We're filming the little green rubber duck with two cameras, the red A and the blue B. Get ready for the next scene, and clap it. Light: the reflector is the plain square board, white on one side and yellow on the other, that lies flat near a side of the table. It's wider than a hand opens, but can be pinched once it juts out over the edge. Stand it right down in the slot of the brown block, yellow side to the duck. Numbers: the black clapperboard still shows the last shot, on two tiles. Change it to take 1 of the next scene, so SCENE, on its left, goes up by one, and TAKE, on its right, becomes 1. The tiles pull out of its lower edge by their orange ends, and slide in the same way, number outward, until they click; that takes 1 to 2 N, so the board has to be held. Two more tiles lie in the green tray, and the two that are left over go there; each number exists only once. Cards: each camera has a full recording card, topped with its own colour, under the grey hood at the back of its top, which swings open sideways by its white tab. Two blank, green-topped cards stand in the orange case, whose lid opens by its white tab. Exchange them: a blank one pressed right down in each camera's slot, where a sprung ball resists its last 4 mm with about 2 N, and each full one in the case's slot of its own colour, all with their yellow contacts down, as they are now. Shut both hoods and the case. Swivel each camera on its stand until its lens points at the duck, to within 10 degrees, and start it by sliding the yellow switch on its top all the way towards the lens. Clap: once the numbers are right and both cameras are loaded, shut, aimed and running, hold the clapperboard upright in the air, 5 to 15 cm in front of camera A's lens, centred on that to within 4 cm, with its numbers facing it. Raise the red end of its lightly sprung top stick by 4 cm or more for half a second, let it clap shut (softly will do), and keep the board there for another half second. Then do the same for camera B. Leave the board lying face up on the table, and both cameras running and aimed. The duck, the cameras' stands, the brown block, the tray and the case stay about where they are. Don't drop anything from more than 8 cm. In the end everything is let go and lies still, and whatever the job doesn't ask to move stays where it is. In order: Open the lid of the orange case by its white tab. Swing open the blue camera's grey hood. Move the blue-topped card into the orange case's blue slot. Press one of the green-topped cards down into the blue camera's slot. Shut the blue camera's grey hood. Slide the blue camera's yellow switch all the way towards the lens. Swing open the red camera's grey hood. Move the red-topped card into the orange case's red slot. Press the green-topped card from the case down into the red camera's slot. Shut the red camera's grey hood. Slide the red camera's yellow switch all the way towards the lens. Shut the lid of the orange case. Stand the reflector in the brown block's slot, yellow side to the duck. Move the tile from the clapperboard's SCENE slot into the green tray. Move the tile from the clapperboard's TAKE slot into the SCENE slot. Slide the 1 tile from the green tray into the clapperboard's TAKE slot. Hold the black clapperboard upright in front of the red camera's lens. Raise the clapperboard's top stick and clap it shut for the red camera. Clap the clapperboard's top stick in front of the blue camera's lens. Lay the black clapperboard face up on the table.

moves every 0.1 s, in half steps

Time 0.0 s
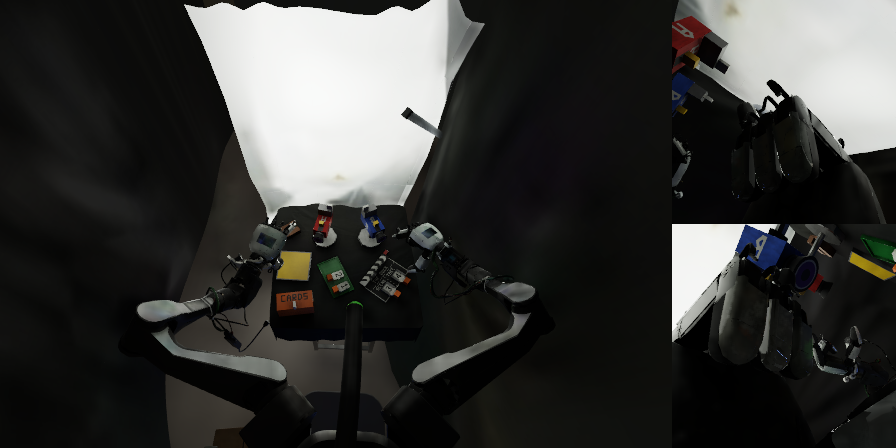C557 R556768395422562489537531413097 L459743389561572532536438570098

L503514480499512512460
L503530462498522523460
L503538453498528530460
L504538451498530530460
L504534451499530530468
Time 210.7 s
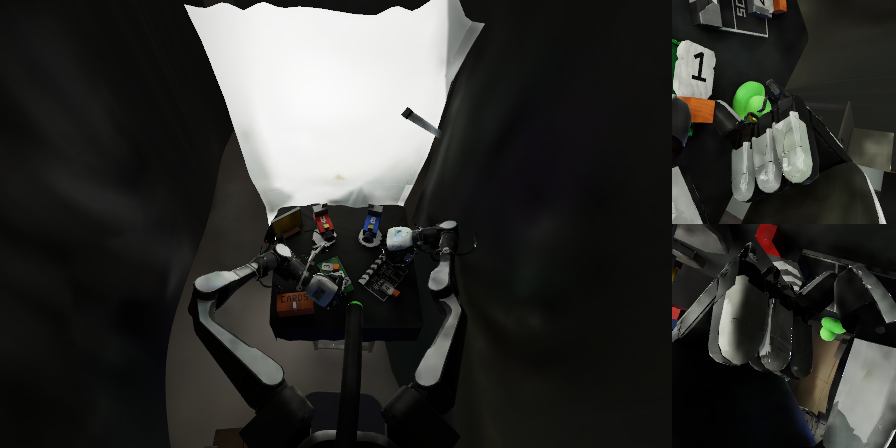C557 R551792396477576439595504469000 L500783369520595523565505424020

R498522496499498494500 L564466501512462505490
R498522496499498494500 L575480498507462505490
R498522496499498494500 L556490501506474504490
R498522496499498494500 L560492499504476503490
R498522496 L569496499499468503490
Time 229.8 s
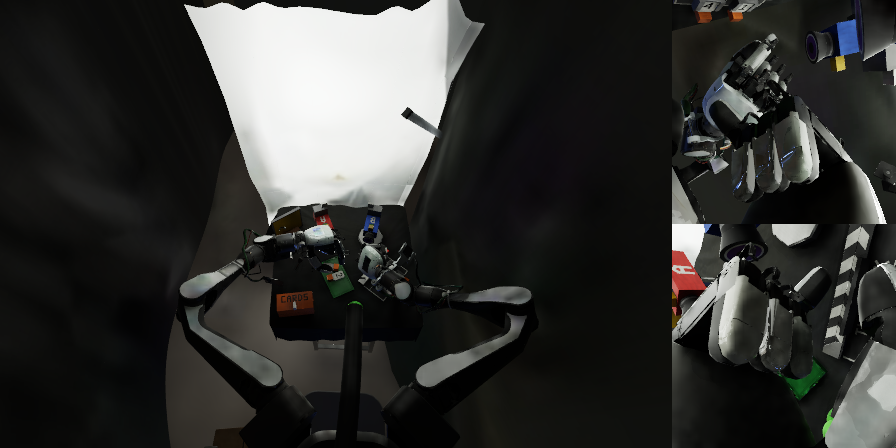C557 R539775389528590533579498439023 L498758377557540428582472549027

R452560480503510487500 L467498515480488497500
R463540485500504496500 L479498511490492498500
R477520489 L477498512487492497500
R491508496 L474496511482490496500
L471500513481488498500
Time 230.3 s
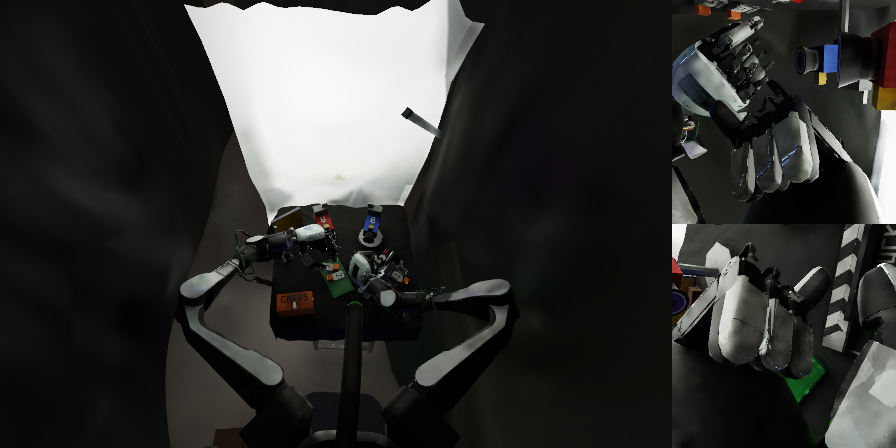C557 R533781386532589533577496437023 L493758378563526427577479560027

L479500508490492498500
L481498507493494499500
L481498507490494498500
L479498508490494498500
L479500508490494498500
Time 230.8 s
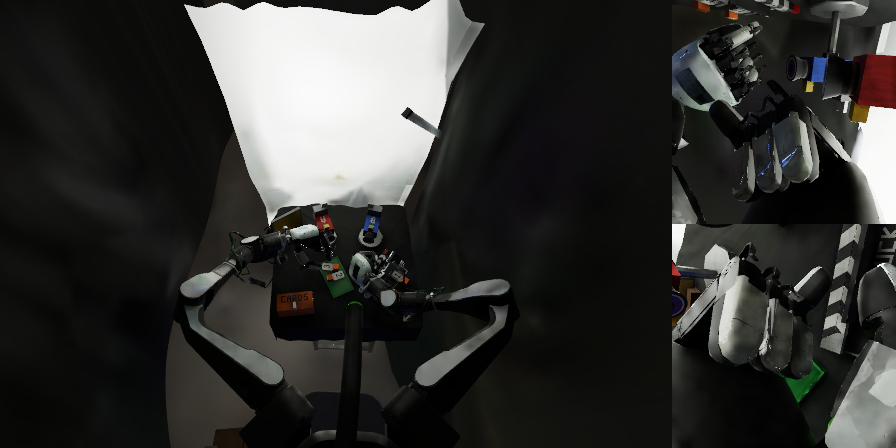C557 R534781387532589533577496437023 L489759380568517428574485566027

L480498505490494498500
L485498505493494499500
L490498503
L493496504
L495496503
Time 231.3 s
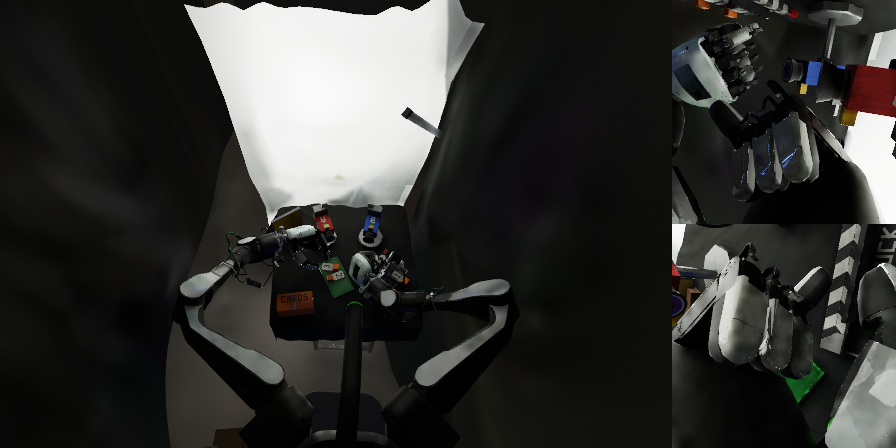C557 R534781387532589533577496436024 L487759380570513430572487569027

L496498502
L496498502
L496498502
L496498502
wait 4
R500514504501500497500
R500524509
R499530507499502498500
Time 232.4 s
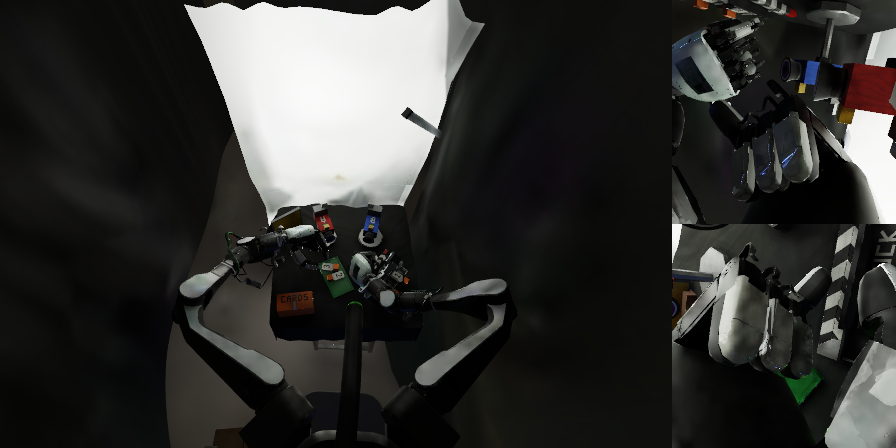C557 R534783388533588533577495436024 L487758380570513430571487569027

R498520505
R496516502
R498516501
R499518498
R499518498
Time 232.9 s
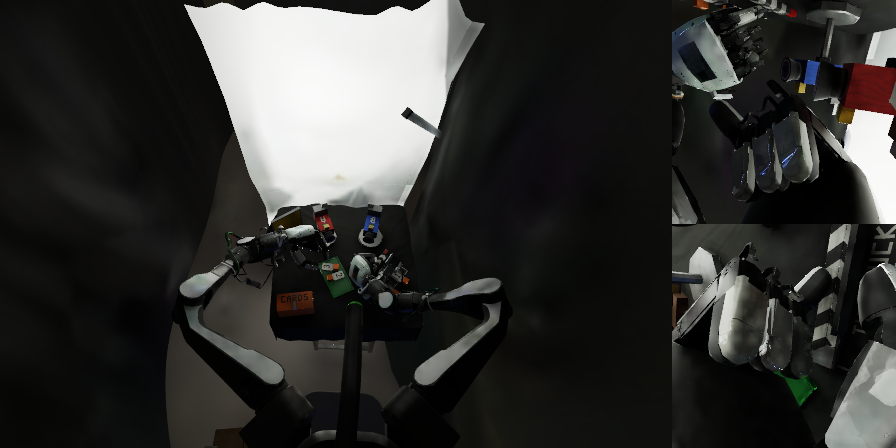C557 R534788388534588533576495436024 L487758380570513430571487569027

R497516499
R498514501
R500508500
hold
hold
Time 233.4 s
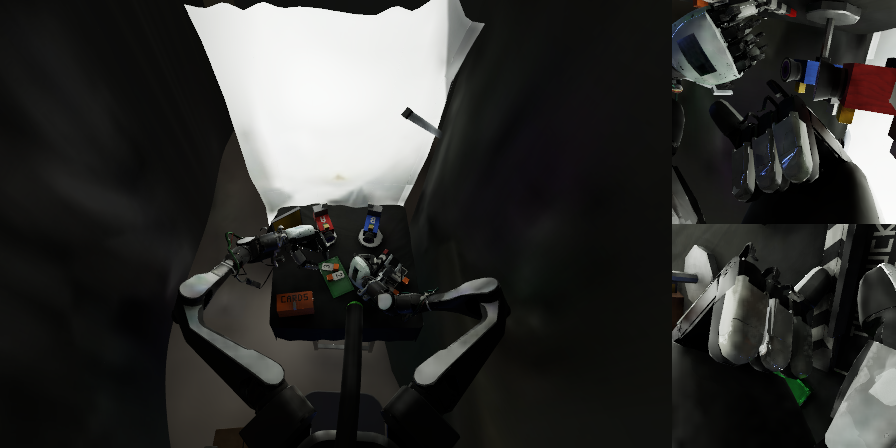C557 R534790388534588533577495436024 L487758380570513430571487569027

hold
R500506500
R498508501
R498506501
R500506500
R500500500
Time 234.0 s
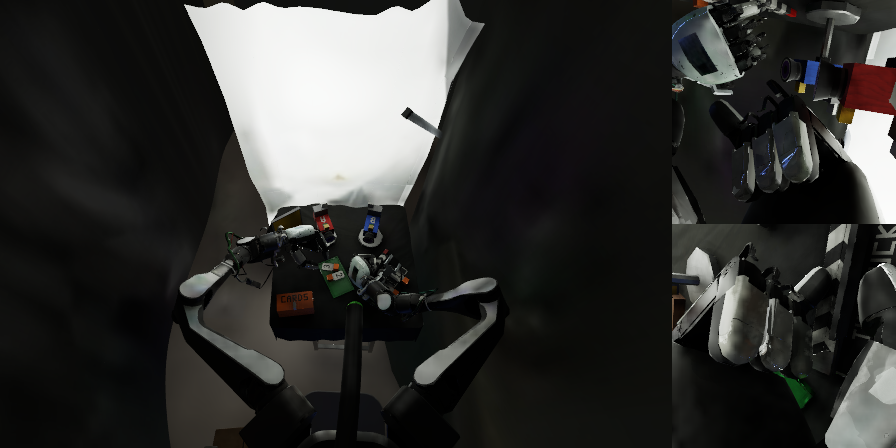C557 R534790389534588534576496435024 L487758380570513430571487569027

hold
hold
hold
hold
R500500500500500500474
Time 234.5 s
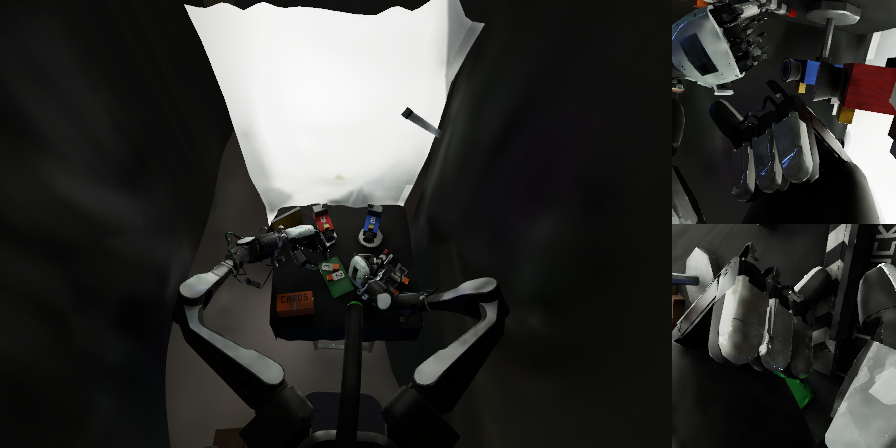C557 R534790389534588534576495435021 L487758380570513430571487569027

R500502500500500500474
R500500500500500500485
hold
hold
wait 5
R500478496
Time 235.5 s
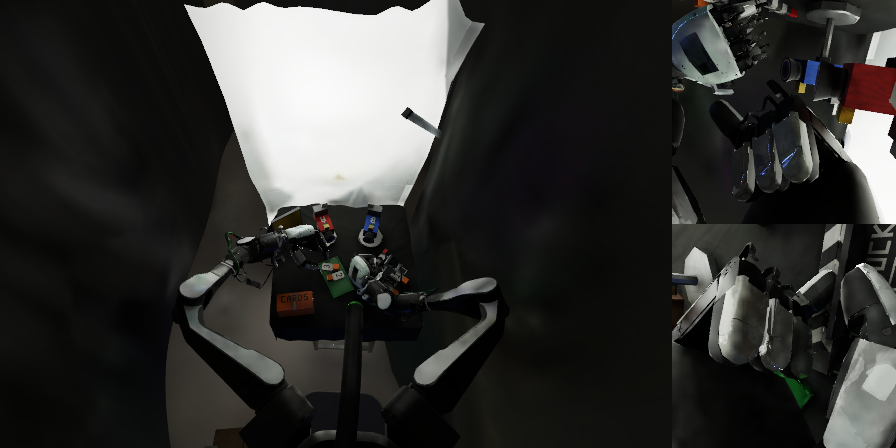C557 R534790389534588533576495435005 L487758380570513430571487569027

R499456494
R498440492
R501430497
R504454500
R505478502
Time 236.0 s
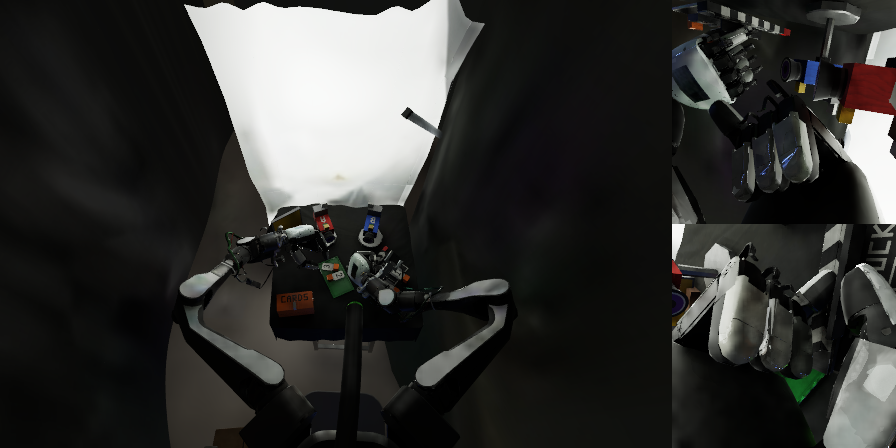C557 R533781386534589532577494436005 L487758380570513430571487569027

R504494503
R502496504
R501496502
R501494502
R502496504
R501496502
hold
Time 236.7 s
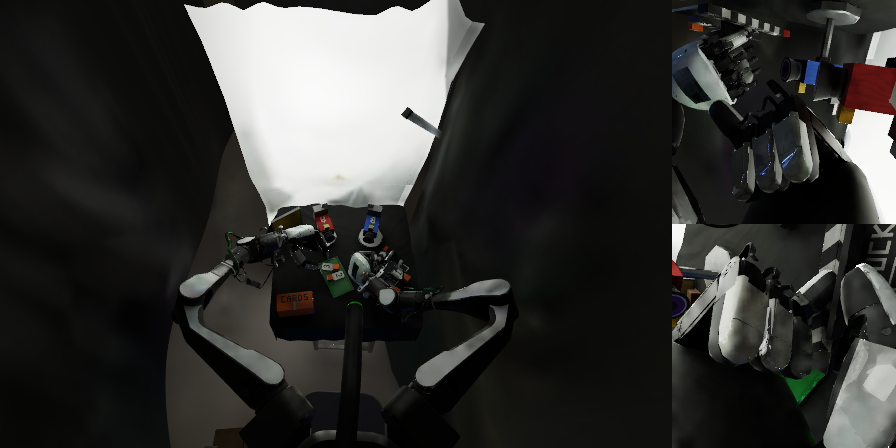C557 R533780387534589532577494436005 L487758380570513430571487569027

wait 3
R500472491491494509499 L500500500500500500511
R502444481482488518499 L500500500500500500511
R509442487486492516499 L500500500500500500509
R519438488489494522499 L500500500500500500507
R515434481485492528499 L500500500500500500506
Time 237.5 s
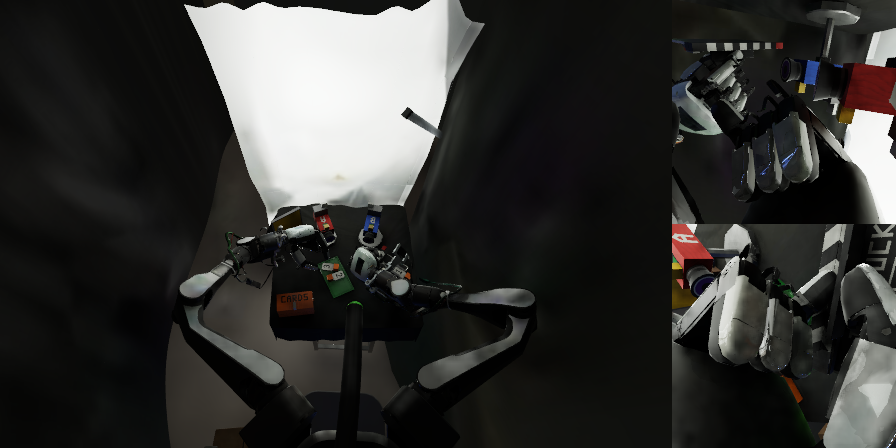C557 R532769383518596524582499443005 L487758380570513430571487569032

R515446486489494519499 L500500500500500500505
R515444486492496524499 L500500500500500500505
R511438478488494533499 L500500500500500500505
R513426478493488535499
R517426480495492538499
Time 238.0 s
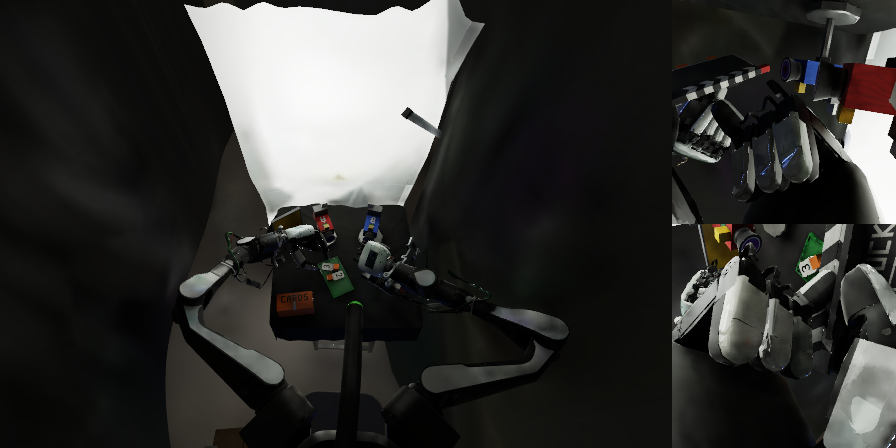C557 R533754378493598516586514451005 L487758380570513430571487569032

R517430480497494542499
R510432475492494547499
R496436475492490547499
R490440480498484539499
R475456486494480537499
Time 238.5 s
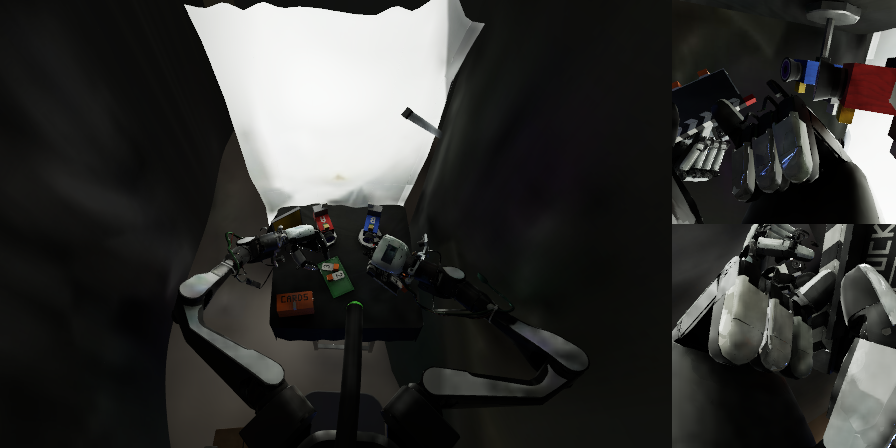C557 R531740372459591510581541458005 L487758380570513430571487569032

R462466488493476535499
R450480490490474534499
R439490491488472533499
R433498492488472533499
R431502492486472534499
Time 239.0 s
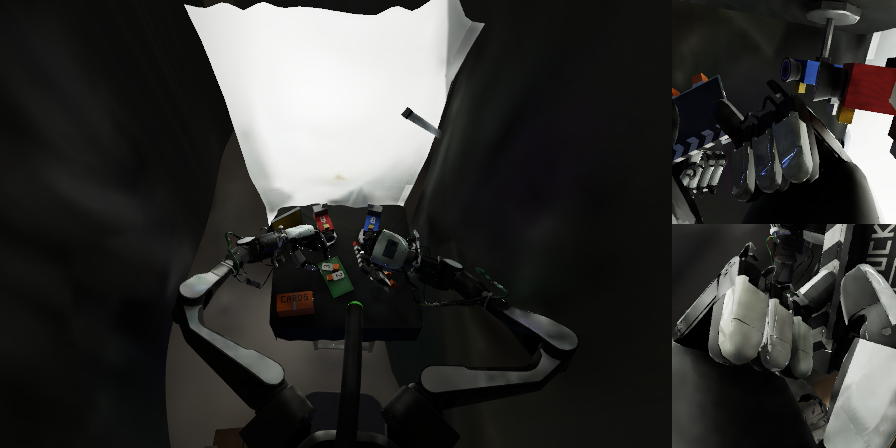C557 R521735371436577495574560470005 L487758380570513430571487569032

R432504490484472535499
R432502490485474537499
R452502493490484525499
R456502493491488522499
R458498492490488525499
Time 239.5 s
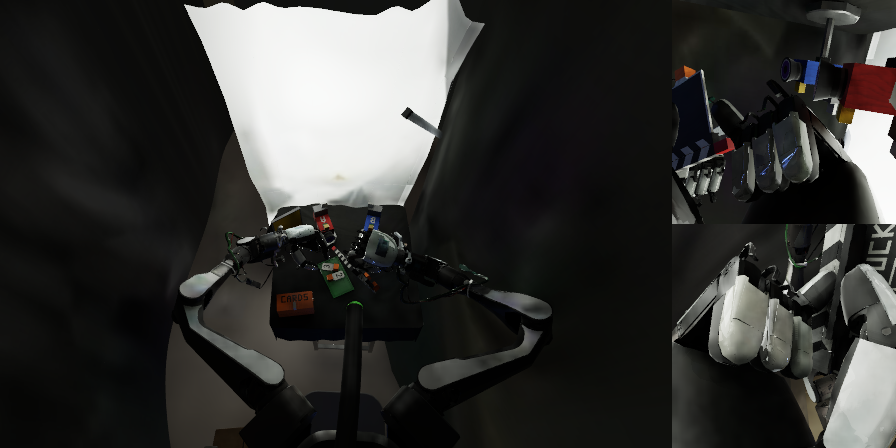C557 R510736370423561480564572474005 L487758380570513430571487569032

R462498495490488525499
R472500494493490517499
R475500495495494516499
R478498496495496516499
R479498495493496517499
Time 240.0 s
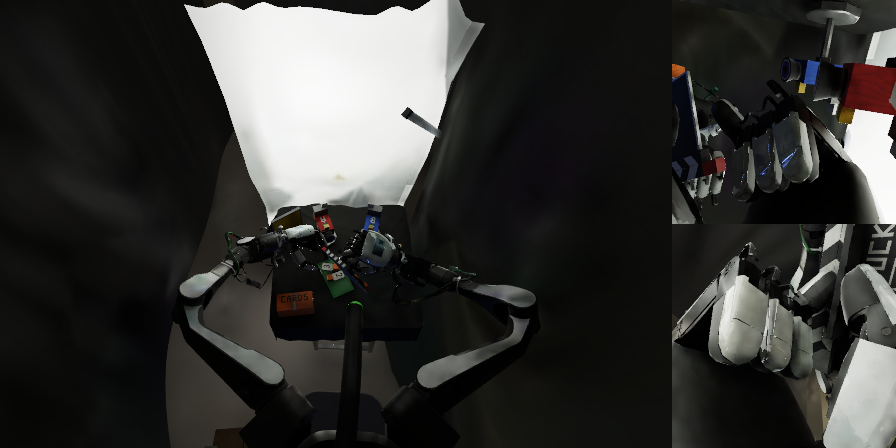C557 R505736370418551474556579475005 L487758380570513430571487569032

R478498493492494515499
R479498495494494514499
R480498497495496516499
R485498497496496513499
R490498498495496507499
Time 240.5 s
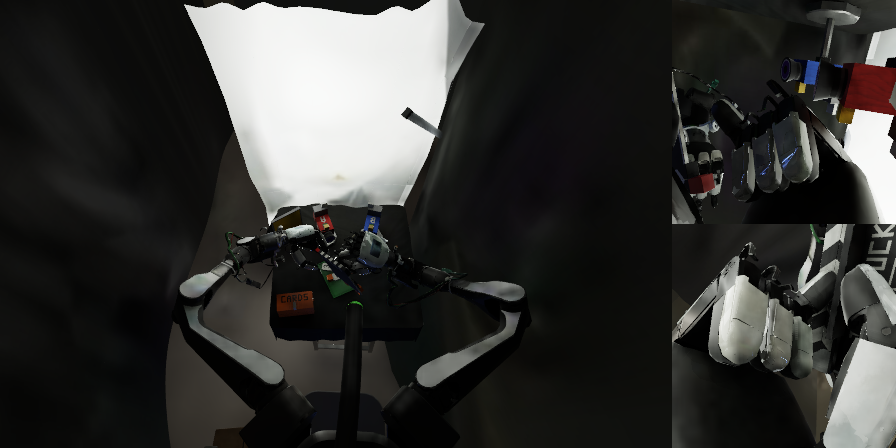C557 R501736369414542470550583474005 L487758380570513430571487569032

R496496500
R498496501
R498496501
R497496499
R500496500
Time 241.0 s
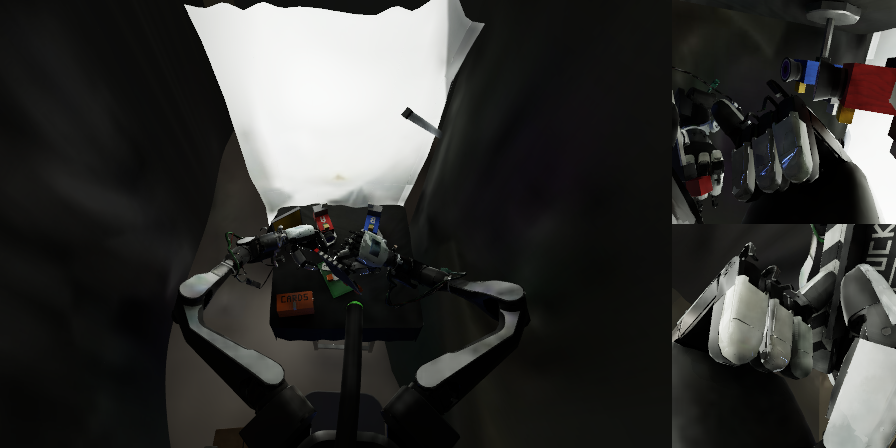C557 R501736369414541469549583473005 L487758380570513430571487569032

hold
hold
hold
hold
L511488486501498502500
L522478473503498505500
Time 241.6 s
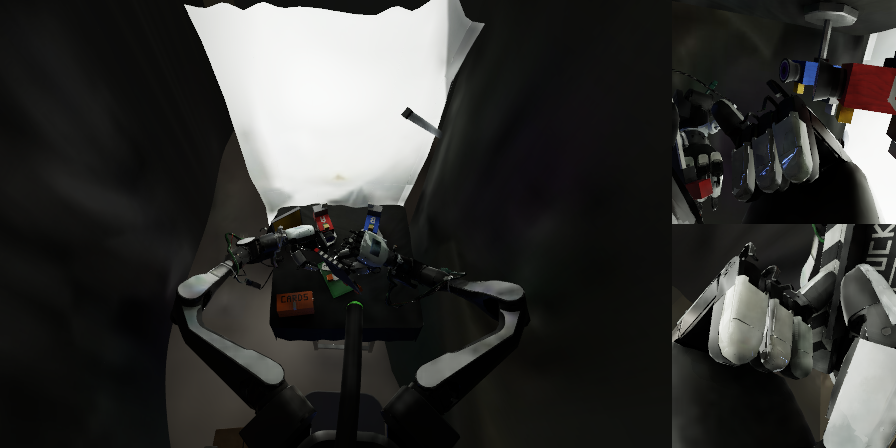C557 R501736369414540469549583473005 L487758379571514431571488570032

L526472467
L526474467
L517484476
L512488485
L509492491
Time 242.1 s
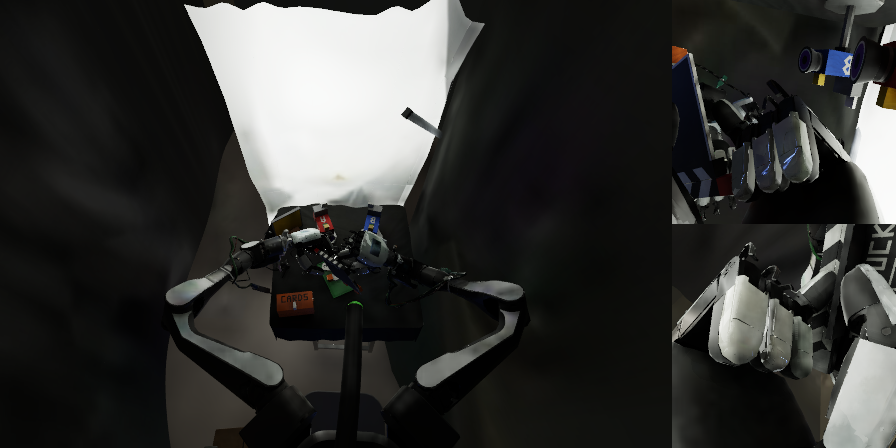C557 R501736369414540469549583473005 L492753373571515431571488570032

L509492491
L508492489
L507494492
L504496495
L503498496
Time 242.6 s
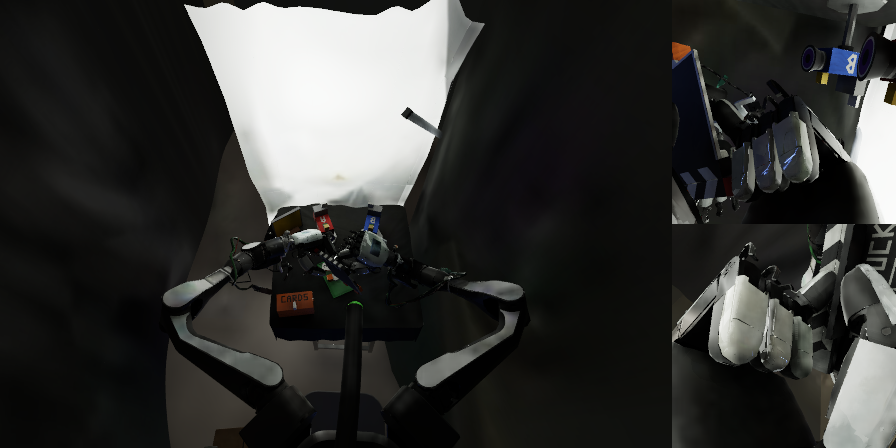C557 R501736369414540468548583473005 L493752372571515431570489570032

L503498496
L503498496
L503498496
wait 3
L502498499500500500466
L502498499500500500466
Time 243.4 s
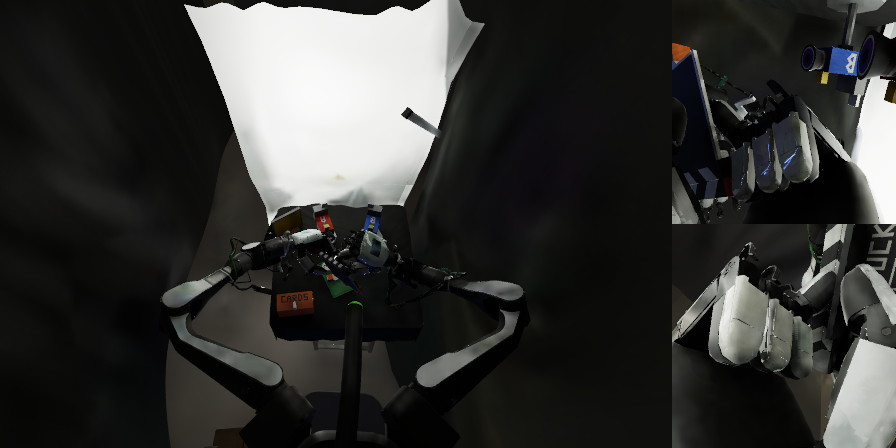C557 R501735368414540468548583473005 L493752372571516432570488570015

L502500499500500500479
hold
hold
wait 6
L498500501500500500522
L500500500500500500522
